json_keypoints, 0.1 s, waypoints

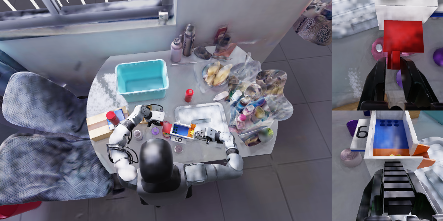R 215 -212 74, 28 85 -44, 95 -32 -1, 22. L 298 -9 78, -22 -57 -79, -94 33 2, 18. Camera -21 -20 1068, 37 -2 -93, -8 -100 -1
{"right": {"points": [181.3, -313.7, 127.4, 195.4, -204.9, 74.3, 235.2, -218.4, 73.9]}, "left": {"points": [324.4, 60.0, 172.9, 280.1, -2.4, 78.5, 315.8, -15.0, 77.7]}}

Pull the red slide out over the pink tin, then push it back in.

{"right": {"points": [180.5, -314.6, 127.4, 206.0, -209.6, 74.1, 224.8, -216.2, 73.9]}, "left": {"points": [326.2, 64.2, 177.3, 290.8, 0.0, 81.8, 309.7, -6.6, 81.3]}}
